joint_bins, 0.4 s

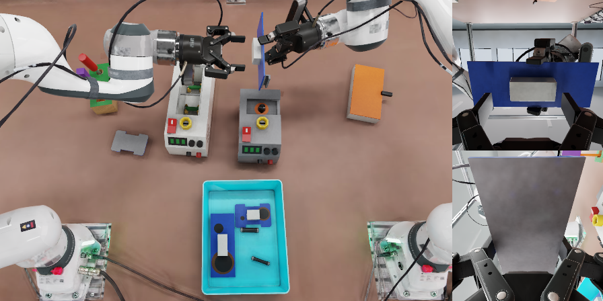R joints -15 38 42 -105 76 104 -45, 486 -51 330, -36 93 8, 1 9 -100, 77. L joints 19 28 -57 -116 -97 134 -39, 480 -16 334, -2 -100 -9, 100 -2 0, 84. Camera -38 27 1054, 32 1 -95, -1 -100 -1

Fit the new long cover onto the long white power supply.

128 128 128 128 128 128 128 107 120 132 131 133 127 132 129 244
